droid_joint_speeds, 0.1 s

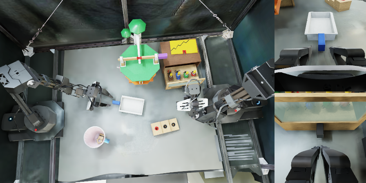R joints 24 0 61 -46 57 149, 57 -280 28, 65 2 -76, 3 -100 0, 0. L joints 38 18 62 59 -57 -11, 73 126 27, -25 -85 -46, -96 28 1, 38. Camera -184 -12 1019, 28 -1 -96, -9 -100 -1

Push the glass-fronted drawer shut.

[-0.13, -0.07, 0.04, -0.08, -0.04, -0.08, 1.00, 0.00, 0.00, 0.00, 0.00, 0.00, 0.00, 0.38]
